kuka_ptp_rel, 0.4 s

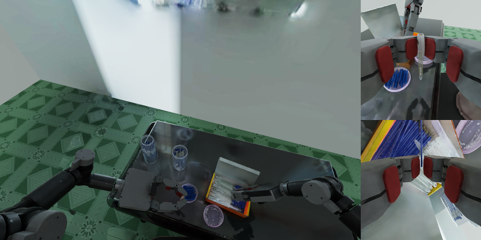R joints -94 75 -115 93 34 -59 -5, 385 -269 43, 22 46 -86, -40 85 36, 17. L joints -113 -103 92 -38 -61 71 112, 321 -23 164, -4 -93 -37, -100 5 -1, 13. Torso joints 10. Base. Camera 81 0 925, 67 0 -74, 1 -100 1

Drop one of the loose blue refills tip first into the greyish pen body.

R: PTP_REL {A1 0.07, A2 0.13, A3 0.00, A4 -0.62, A5 -0.01, A6 0.27, A7 -0.08}
R: GRIP(16.3)
L: PTP_REL {A1 0.01, A2 0.00, A3 -0.29, A4 -0.01, A5 0.07, A6 0.00, A7 -0.01}
L: GRIP(12.9)
